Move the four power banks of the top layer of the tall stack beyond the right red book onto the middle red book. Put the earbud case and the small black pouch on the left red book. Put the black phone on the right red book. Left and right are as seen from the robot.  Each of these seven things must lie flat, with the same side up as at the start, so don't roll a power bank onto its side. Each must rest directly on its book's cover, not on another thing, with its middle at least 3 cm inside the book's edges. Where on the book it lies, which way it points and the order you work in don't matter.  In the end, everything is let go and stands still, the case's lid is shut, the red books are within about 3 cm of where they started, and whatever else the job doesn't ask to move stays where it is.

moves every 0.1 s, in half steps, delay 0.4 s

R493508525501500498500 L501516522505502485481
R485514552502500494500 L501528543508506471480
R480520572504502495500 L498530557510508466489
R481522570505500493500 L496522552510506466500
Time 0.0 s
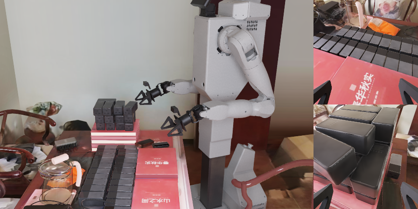C520 R468683769413535465464503593089e619673821 L510686657414539467464500593089e656673719

R483522564503500492500 L495516537506504472500
R483522564503500492500 L492508527504504482500e478510484
R482530561505500493500 L493502512502502490500e488506481
R483538558503500491500 L493500506
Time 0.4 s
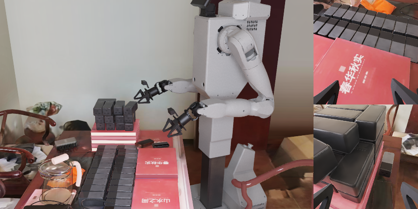C520 R465685779413537466465504594089e617673824 L512694666424559474468500595068e655673719

R486554544503500491500 L496498499499500497500
R488564534503502491500 L497500501499500496500
R492572510503500492500 L496502505500500494500
R492572497503500492500 L495502509501502492500
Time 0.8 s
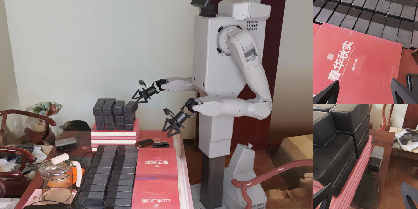C520 R461690791415541467465504594089e615673829 L512697673431570479470499595068e651675718

R495572485502500494500 L497504509502504490500e518494304
R495570483502500494500 L500506500498504487500e511490302
R498572482502500494500 L502510501499504485500e499486316
R496572482503500492500 L503512510500506483500e490484336
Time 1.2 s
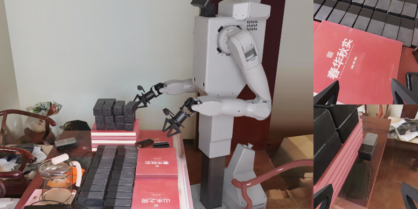C520 R460703798418547469467505594089e613673832 L512697675433572480469498595068e651675714

R496572482503502492500 L503514510500506483500e482484363
R495570483502502494500 L501512503499504485500e477486389
R495558483 L496508499498502489500e474490420
R498550487501500496500 L492502499498502493500
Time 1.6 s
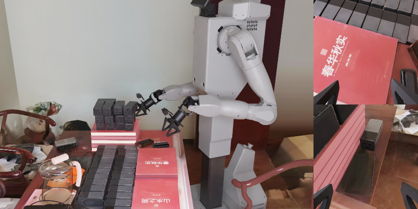C520 R460717795420551468466505594089e610674830 L511698678437575482471498596068e653674694

R497534490 L494514521502502488500
R496526494503500497500 L496528545505504481500e456500452
R496516494 L494534557503506491500e468498465
R496510494 L489528536493500506500
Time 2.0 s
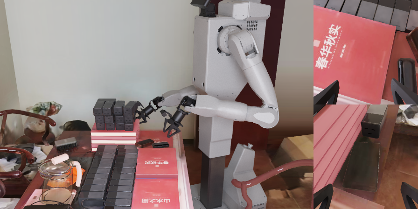C520 R460730792422554469467506594089e607676827 L513701680444582485473500596068e650673676

R498504495 L495532537492496510500
R499504497 L503544561498500506500
L501526532
L496518524498498506500
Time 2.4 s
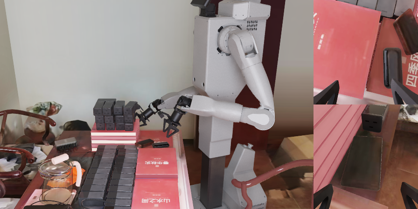C520 R459734791422555470467505594089e606676826 L512707691450586489476498597068e644673671

L494516523497498508500
L495520532498500506500e506508536
L496514522e507508539
L498510516499498504500
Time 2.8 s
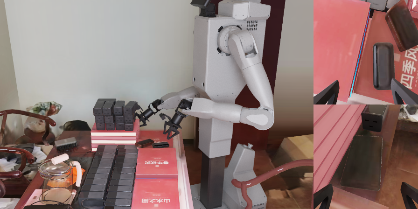C520 R459734791423556470467505594089e605676826 L514714700448584487476500597068e645673674

L498510516
L496512511
L497510509e506504530
L495506509499498504500e508504535
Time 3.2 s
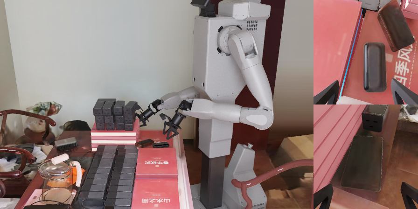C520 R459734791423556470467505594089e605676826 L513716705445582487475499597068e646674679

L499508515
L499510515499500502500
L497508509
L495502502e505502521
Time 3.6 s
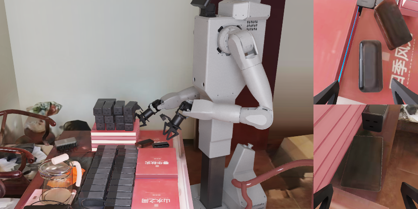C520 R459734791423556470467505594089e605676826 L513718707444581485475500597068e647675682

L494500498e506502519
hold
hold
L497498497
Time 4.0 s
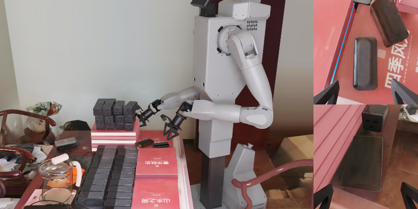C520 R459734791423556470467505594089e605676826 L514720710444581486475500597068e648675685

L498500495
L497500497
hold
hold
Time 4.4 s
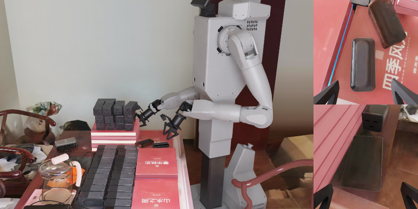C520 R459734791423556470467505594089e605676826 L513720711443581486475499597068e648676688

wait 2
R486516491500502500500 L486518493
R471532481502504501500 L473538486
R460536475 L464548483499500502500
R456530473 L464544483
R462524486 L472536490e478508509
R471522492 L479532494e482506515
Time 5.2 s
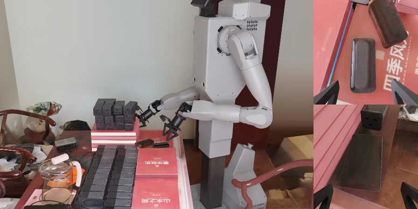C520 R458737790423556471468504595089e603677825 L512723710443581486475499597068e647676687

R481512495 L487520502
R487506500 L493512502
R494500500501500503460 L494500500502500501460
R497500501501500503460 L495498502502500501460
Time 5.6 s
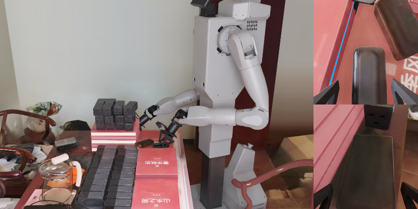C520 R452743785422556471468504595089e596679820 L506730707442580485476500597068e642677686

R499498502500500500460 L497498503500500500460
R499498502500500500460 L499500504500500500460
R499498504500500500460 L497498501500500500460
R499500502500500500460 L499498502500500500460
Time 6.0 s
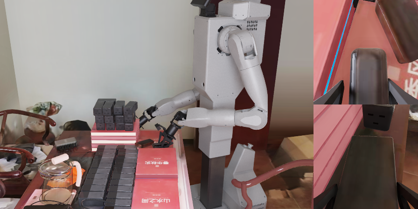C520 R449745785422556472469504595075e594680819 L505734707443581486475500597051e641678687

R498492510 L500482500
R499484519 L500464500
R500474523 L499448504
R496460524 L497438503
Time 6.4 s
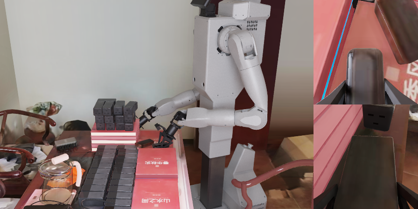C520 R449745785422556472469504595075e594680819 L505734707443581486475500597046e641678687

R498462518 L499460502
R498472510 L501484504
R499478504
R499480504 L504502501
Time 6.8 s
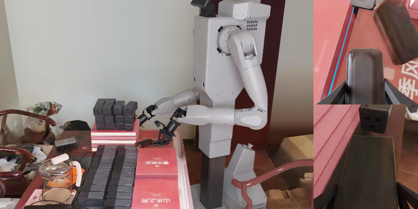C520 R449743787422557472469504595075e594680820 L505729707443581485476501597046e641678688

R498478506
R498478506
R497482503
R496486501 Le505500508
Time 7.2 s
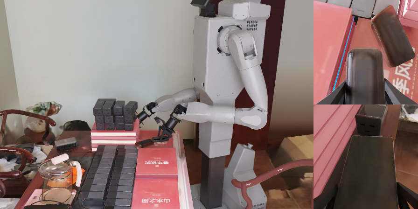C520 R450739789422557473469504595075e596679822 L504723707442580486476500597046e641678688

R497492501 Le505500510
R497492501
R497492501
R497494503
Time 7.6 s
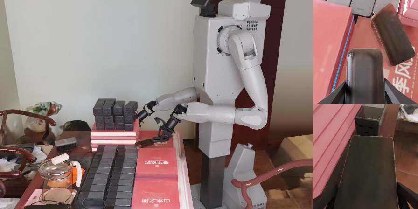C520 R450737790423557473469504595075e597679823 L504723707443581486475500597046e641678689

R497496501
hold
hold
hold
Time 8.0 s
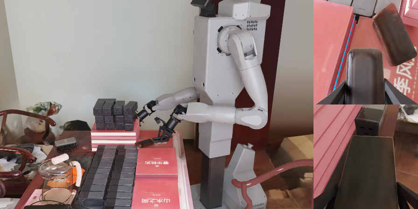C520 R450736790422557472469504595075e597679823 L504723707443581485475500597046e641678690

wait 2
R521494508500496500490 L499490474500502500490
R543486518500494500490 L496478447500504500490
R554480522501492503490 L493470427499504502490
R566494528503492499490 L492468416497504503490
R568496518501490496490 L493476421497506501490
R564488513501490498490 L493482425e494476411
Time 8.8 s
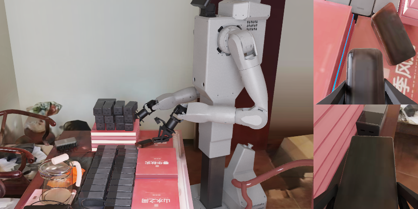C520 R450735790422556471468504595075e597679823 L504723707443581487476499597046e641678690

R562486510502492501490 L495488421498504499490e493470402
R560480505502492501490 L490486411497506503490
R563484502503492499490 L491490409497506503490
R565486503501490498490 L493496414
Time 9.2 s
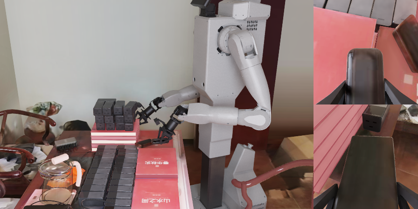C520 R463731794424556466462504592075e608674831 L504719692443581489479498598046e642675677

R564488500500490500490 L496500418498504499490e492458412
R564486500502490501490 L495498420e490450405
R563488496503490499490 L492494410496506501490e490446405
R565488490501490498490 L491492401494504500490
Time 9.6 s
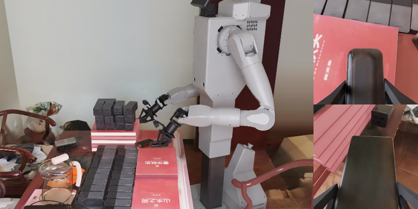C520 R473727795426555463457503590075e617670836 L502717679441580492484498599046e641671663

R562488482501490498490 L490492405496502501490
R560488475500490500490 L492494416499504502490
R555490467502488501490 L493496419e491448433
R550490463502488501490 L496496413497504501490e490446435
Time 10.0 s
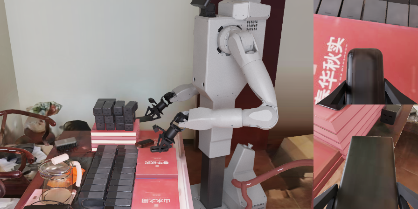C520 R484724794428555458451503587075e625664841 L502718667442581495487497599046e640663648

R544492456501490498490e524486494 L490492405494504500490
R540494455501490498490e521490489 L489492407495502502490
R533496450500492500490 L489494413497502501490
R533498444500492500490 L492498418497504501490e487460459
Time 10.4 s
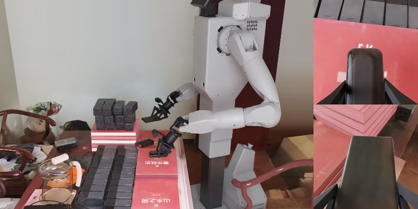C520 R496722790431556453445502584075e633658844 L501718652441581497490496599046e639656638

R529498445500492500490 L492500410496504501490e485462460
R526496446500492500490 L489496407
R524500447501492498490 L491498409497502501490
R524504445501492498490 L490500416497504501490
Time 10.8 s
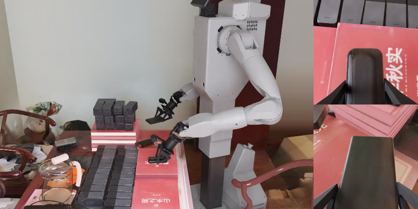C520 R504720779435556448438502578075e636656844 L500719635441581498493497600046e637648628

R520516450500492500490 L492506416497504501490
R516524455500492500490 L492512418497504501490
R507518475 L494506447
R504524484 L494516459
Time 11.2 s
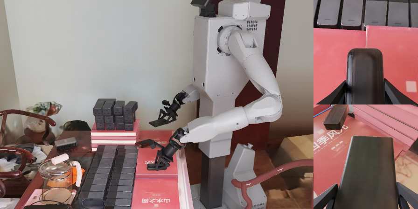C520 R510720768440556443433502574075e637656842 L499720620441581500497498600046e634643623

R503528486 L493526472
R503532486e487510500 L493530466
R504522489e490506505 L495518479
R502516494 L494514493
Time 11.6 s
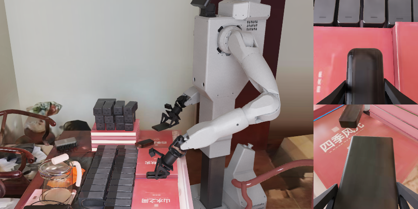C520 R513723760443556440429503570075e636657841 L498724608442581501499499600046e631641621

R496516501 L492514499
R497520501 L492516497
R498516499 L496514494
R498512499 L496512494
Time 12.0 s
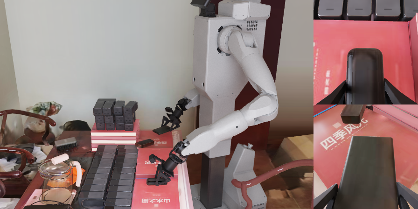C520 R515727757443556440429503571075e635659840 L499729603442582500499500600046e629642621

R498510499 L495506496
R497512501e490502509 L493506495
R500514500e488504510 L495508496
R500512500 L495508496
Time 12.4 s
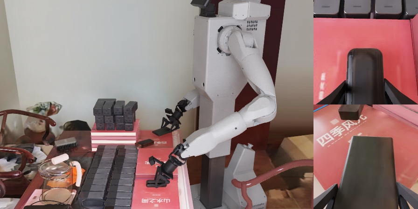C520 R514730758442556440429503571075e634659840 L498733603442581500499499600046e627644623

R497508501 L494502498
R498504499
hold
hold
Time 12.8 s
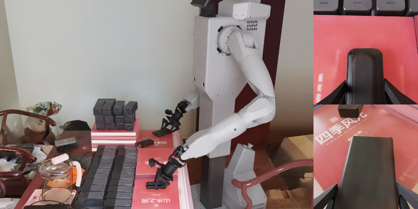C520 R514732757442556441430503571075e633660841 L498735603441581500499499600046e627645623

hold
R500502500502500501516 L500500500500502500524
R500502500502500501516 L500502500500502500524
R500500500500500500515 L500500500500500500522
L501498498500500500505
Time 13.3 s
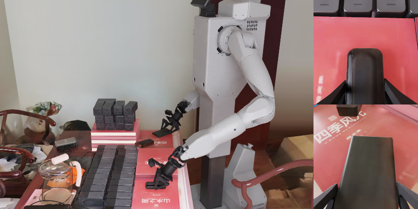C520 R514733758442556441430502571075e632660841 L497735602441581500499499600046e626645623

hold
hold
hold
R502486501 L501482498
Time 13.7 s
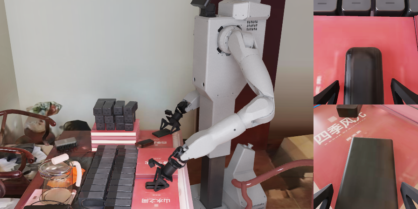C520 R514732757442556441430502571088e632660841 L497735603441581501500499600068e626645623

R500468500 L501466498
R501450498 L499446502
R501446503 L501436492
R505440504503492499500 L502448513497498501500
R503432503505486498500e481488553 L501464539497496501500
R499446504505486498500e475492551 L504484548
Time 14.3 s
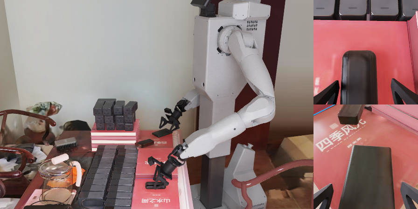C520 R512727756441555440430502571088e632660842 L497732604441581502500498600068e627644623

R493446502507484498483 L506492553504498499500
R489442496508482496483 L502486548
R484426492505482498490 L502484548500496500500
R471422487504480499500 L498482552501498503511e513518517
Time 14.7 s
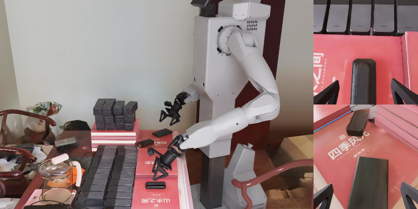C520 R513715756445557438426501567088e632657847 L496720605439580498498501600068e630640620

R464430489506480500500 L495484554501496503511
R461430486506480500500 L501494556502496501507
R470454493504488501500 L503500544
R469458491504488501500 L500498540
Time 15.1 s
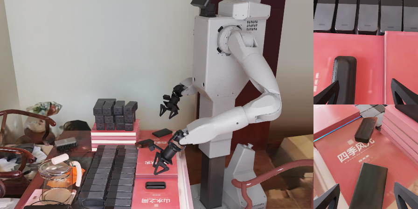C520 R512704756455561435419502558071e624658854 L496718614440580497495500600070e633641622

R467454486505484498500 L498496540499496502500
R461444479506482496500 L497494548
R443428481506482502500 L497498567504498501500e501516515
R443432481506482502500e368508518 L500502564502498501500e499514515
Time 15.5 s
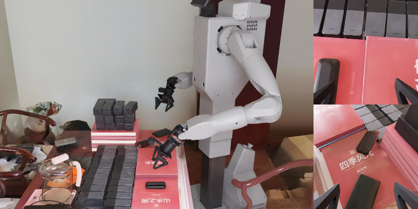C520 R506693753462563432413500549071e611661859 L496716622439579497494499600078e634644625

R451440482506482500500 L497500554499496502500
R450444484508482501500 L494494564
R446444485506482500500 L494496574501496503500
R449454488506484500500 L494496585503496503500
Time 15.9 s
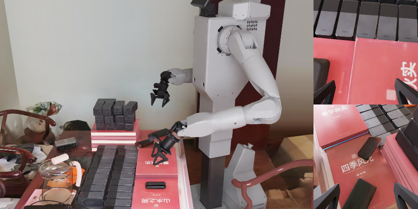C520 R500683750473567431408501538071e591664862 L495715631438578494491500600078e635648628

R454464492506486500500e350426560 L496498586503494503500
R456472499508490501500e358414561 L497502589504494501500
R452474502510492502500e369416550 L496502586e492530533
R456478503510496502500e385418541 L496502586504496501500e488528532
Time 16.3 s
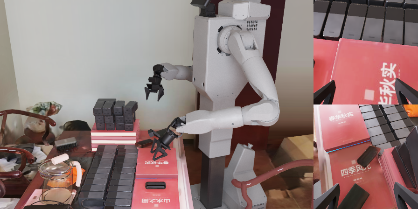C520 R493672746482569430404502526071e569663865 L494713641437577490487502599078e635652632

R458480504510500502500e401422532 L494498581501494503500
R464486504512500502500e407420528 L488494572500494506500
R462484505512502502500e411420521 L489498583502496505500
R457480501513502500500e408418513 L494506585503496503500
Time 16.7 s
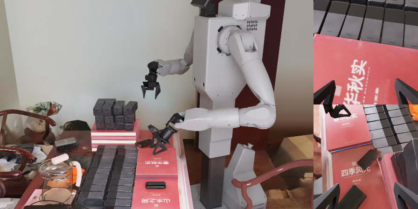C520 R489669744488571431402503520071e550653872 L494714655437577488483501599078e634659640

R451478501515502501500e400408506 L494506581501494503500
R442480500516504502500e393400501 L494508581501494504500
R438480501519504501500e389388496 L492508580502494505500
R431480502522504499500e382378491 L494510581503494503500
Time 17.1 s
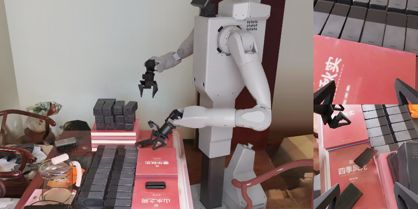C520 R485667743489575434402503519071e535641877 L493714669436575486480501598078e632664647

R422480503523506500500e376366484 L495510579501494503500e497536589
R415480505528506500500e372354479 L495510579501494503500e502536599
R408480507530508498500e368342471 L499516585502494501500
R403482509532508499500e367334466 L499516578502494501500
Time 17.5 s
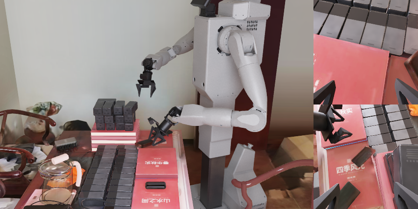C520 R482666741491578438402503519071e523632877 L492715686435574483475501597078e630672660

R398484512532510499500e368328465 L496512563e503520584
R396484515532510499500e375328463 L495506543501496503500e508516584
R402484517530510500500e386334467 L502506530
R401492521529510502500e395342468 L503510537
